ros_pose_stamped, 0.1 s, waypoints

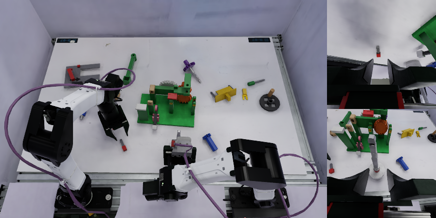R 153 -35 111, 96 -8 -28, -8 -100 2, 52. L 230 193 54, -10 -8 -99, 43 -90 3, 41. Camera -155 3 955, 48 2 -88, 0 -100 -2
right_pose: {position: {x: 0.1531, y: -0.0345, z: 0.1113}, orientation: {x: 0.800, y: -0.025, z: 0.598, w: 0.032}}
right_gripper: {position: 0.0519}
left_pose: {position: {x: 0.2300, y: 0.1929, z: 0.0539}, orientation: {x: 0.974, y: 0.220, z: -0.056, w: 0.028}}
left_gripper: {position: 0.0407}

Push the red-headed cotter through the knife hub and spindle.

right_pose: {position: {x: 0.1292, y: -0.0358, z: 0.1291}, orientation: {x: 0.795, y: 0.040, z: 0.605, w: -0.032}}
right_gripper: {position: 0.0520}
left_pose: {position: {x: 0.2296, y: 0.1988, z: 0.0521}, orientation: {x: 0.973, y: 0.226, z: -0.054, w: 0.009}}
